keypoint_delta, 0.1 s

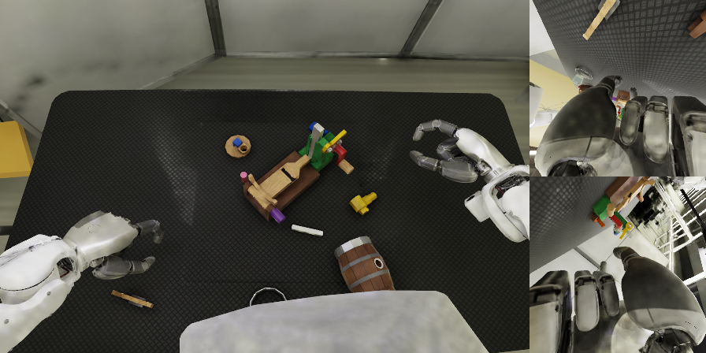R 304 640 368, -82 49 29, -33 2 -94, 28, tips -41 -79 198, -37 -111 198, -18 -77 99, 1 -78 93, 19 -85 82. L -220 713 175, 39 92 -1, 18 -6 98, 27, tips -47 80 196, -45 114 197, -21 74 101, -1 77 95, 18 83 84. Camera 786, 0 91 42, 100 0 0

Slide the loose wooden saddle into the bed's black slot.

R500500500502500504499500495t500500500i500500500 L498504435478511490466506483t500500500i500500500l500500500
